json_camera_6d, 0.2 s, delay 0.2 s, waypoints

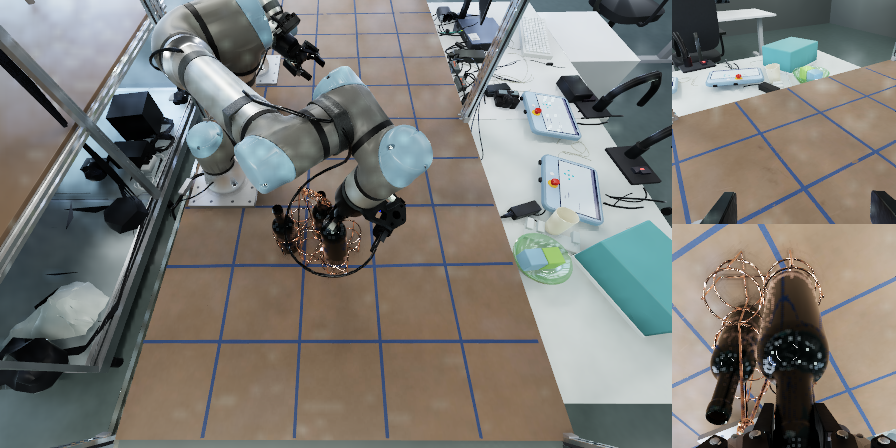R -9 -18 665, -35 26 90, -49 77 -42, 30. L -64 -543 999, 79 60 14, -50 76 -42, 88. Camera 896, -1 -49 -87
{"right": {"position": [-0.009, -0.018, 0.665], "rotation": [0.797, 0.588, 0.138, -0.492, 0.765, -0.415], "gripper": 0.030}, "left": {"position": [-0.064, -0.543, 0.999], "rotation": [0.358, -0.255, -0.898, -0.501, 0.759, -0.416], "gripper": 0.088}}

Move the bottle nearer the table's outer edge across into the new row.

{"right": {"position": [-0.009, -0.029, 0.645], "rotation": [0.799, 0.587, 0.133, -0.492, 0.764, -0.417], "gripper": 0.000}, "left": {"position": [-0.064, -0.543, 0.998], "rotation": [0.361, -0.255, -0.897, -0.502, 0.758, -0.417], "gripper": 0.088}}
